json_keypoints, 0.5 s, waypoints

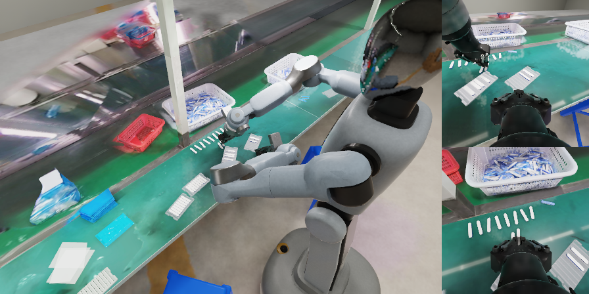R 603 -70 11, 41 -19 -89, -42 -91 0, 8. L 441 -128 11, 68 -36 -64, -47 -88 -1, 0. Camera -13 731 1016, 43 -55 -72, -79 -61 0
{"right": {"points": [553.6, -47.7, 117.8, 609.1, -57.6, 10.9, 597.6, -82.6, 10.8]}, "left": {"points": [359.6, -85.3, 87.9, 436.4, -137.2, 11.1, 445.8, -119.6, 11.2]}}

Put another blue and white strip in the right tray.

{"right": {"points": [519.5, -82.8, 145.7, 575.2, -84.6, 38.9, 570.7, -104.1, 38.7]}}
